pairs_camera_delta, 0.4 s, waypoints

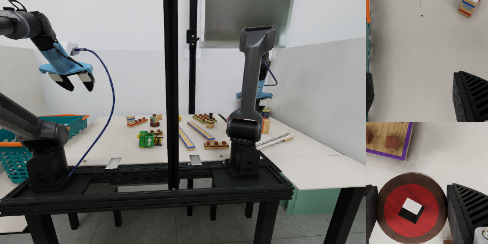R 346 -54 920, 2 79 62, 100 2 -6, 51. L -387 -130 673, 1 51 86, 100 -1 -1, 59. Camera 318, 0 -95 -31

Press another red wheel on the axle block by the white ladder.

R: position x=-73 y=+4 z=-64 rotation rx=-1.3 ry=-1.8 rz=-0.2 grip=-40 | L: position x=+0 y=+0 z=+0 grip=+1
